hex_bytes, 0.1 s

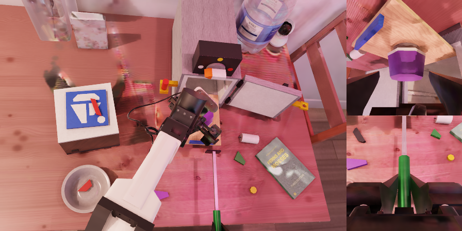R 220 731 20, 3 70 71, 100 -3 -1, 18. L 192 731 317, 51 72 47, -69 2 73, 79. Camera 847, 14 91 39, 99 -15 0

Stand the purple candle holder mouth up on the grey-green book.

800800800800800800FFF80D801840800800800172
